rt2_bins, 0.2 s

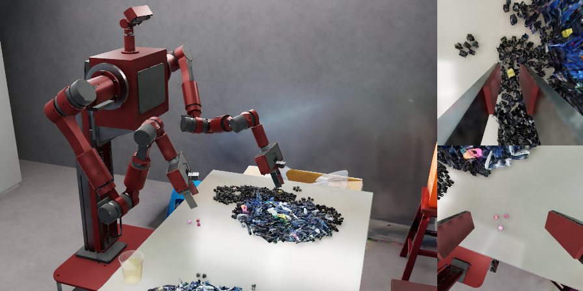R 399 -319 118, 39 15 -91, 34 -94 -1, 92. L 621 38 54, 42 -4 -91, -9 -100 0, 23. Camera 983 -1680 849, -32 88 -34, 94 34 0

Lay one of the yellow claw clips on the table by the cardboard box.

0 128 128 128 128 128 128 2 128 127 128 128 128 128 196
